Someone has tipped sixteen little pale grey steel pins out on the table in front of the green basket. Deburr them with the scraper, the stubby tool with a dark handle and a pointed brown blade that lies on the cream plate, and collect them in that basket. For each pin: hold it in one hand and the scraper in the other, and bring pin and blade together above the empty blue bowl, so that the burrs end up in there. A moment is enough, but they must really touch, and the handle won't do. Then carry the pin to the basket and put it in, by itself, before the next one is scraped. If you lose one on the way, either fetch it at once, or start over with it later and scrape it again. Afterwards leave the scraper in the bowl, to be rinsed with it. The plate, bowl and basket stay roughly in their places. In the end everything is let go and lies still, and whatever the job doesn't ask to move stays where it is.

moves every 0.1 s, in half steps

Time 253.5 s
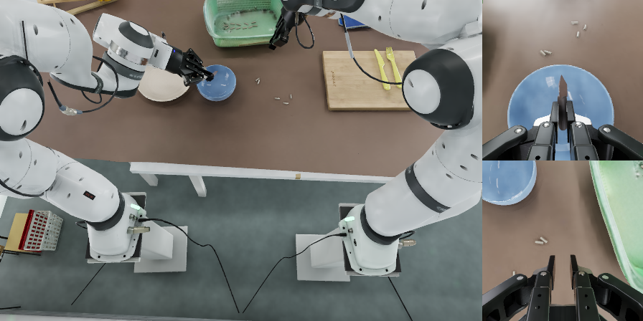C568 R528702431463593497516510598021e594600329 L479711408576564504505500400011e404595317

R546490381486496505500
R539490400490496507500
R541490398490496507500
R543490392488496507500
R548494383486496505500
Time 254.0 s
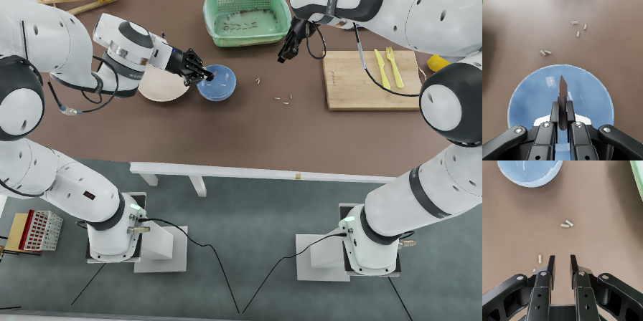C568 R534702419463593491516516597021e597596320 L479711408576564504505500400011e404595317

R539492402490496505500
R537508406492496502500
R533524408494496500500
R531534410494498498500
R526528425
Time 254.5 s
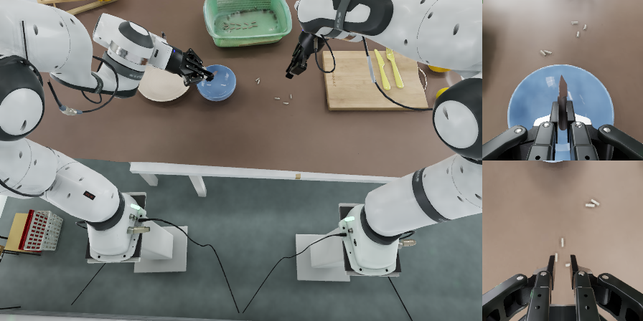C568 R541705405466593485516522596021e599594312 L479711408576564504505500400011e404595317

R517530443502498494500
R512530455505498490500
R508530462505498488500
R508528466505500488500
R508522470503500490500
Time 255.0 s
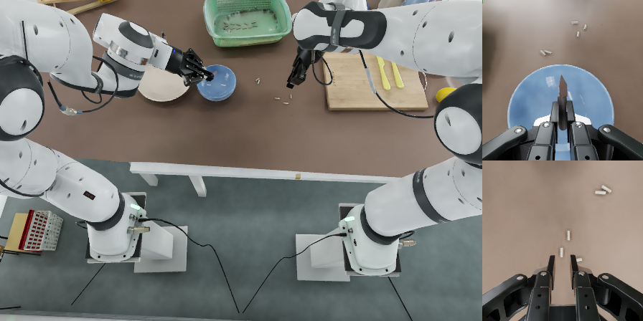C568 R542711401472595486518519597021e599594311 L479711408576564504505500400011e404595317

R509520474503500488500
R509520476503500488500
R507522476503500486500
R507524476503500486500
R505522478503500486500
